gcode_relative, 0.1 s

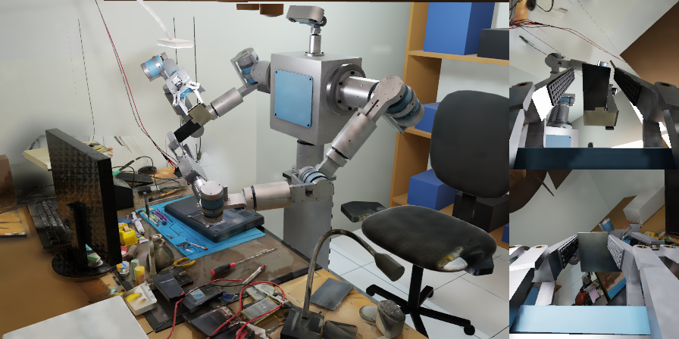R 430 -63 448, 16 93 -33, 72 -34 -61, 51. L 484 -95 346, -17 -93 32, 68 12 72, 68. Camera 1094 1239 773, -53 -78 -34, -83 56 0

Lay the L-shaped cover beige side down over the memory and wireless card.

T1 G91 G1 X0.0 Y0.0 Z0.0 A0.0 B0.0 C0.0 S8.6
T2 G91 G1 X1.6 Y13.1 Z9.8 A-0.1 B-0.1 C-0.1 S66.7
